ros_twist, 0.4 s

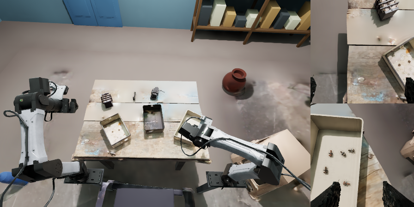R 227 -252 146, 59 -29 -75, -42 -91 2, 46. L 275 445 300, 47 -1 -88, 0 -100 1, 94. Camera -144 -11 990, 54 2 -84, 2 -100 0

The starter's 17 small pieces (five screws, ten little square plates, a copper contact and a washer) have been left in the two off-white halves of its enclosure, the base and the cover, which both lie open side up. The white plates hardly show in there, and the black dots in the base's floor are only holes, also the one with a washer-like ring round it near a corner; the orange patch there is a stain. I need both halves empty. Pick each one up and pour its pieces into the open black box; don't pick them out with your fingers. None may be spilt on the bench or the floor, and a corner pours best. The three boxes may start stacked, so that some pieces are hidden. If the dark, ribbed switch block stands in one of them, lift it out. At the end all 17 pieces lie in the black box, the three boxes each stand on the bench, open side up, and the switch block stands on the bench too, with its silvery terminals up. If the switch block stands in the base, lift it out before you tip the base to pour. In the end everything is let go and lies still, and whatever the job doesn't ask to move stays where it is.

right_twist: {linear: {x: -0.012, y: 0.026, z: -0.030}, angular: {x: -0.02, y: -0.05, z: -0.03}}
right_gripper: {position: 0.045}
left_twist: {linear: {x: 0.000, y: 0.000, z: 0.000}, angular: {x: 0.00, y: 0.00, z: 0.00}}
left_gripper: {position: 0.094}
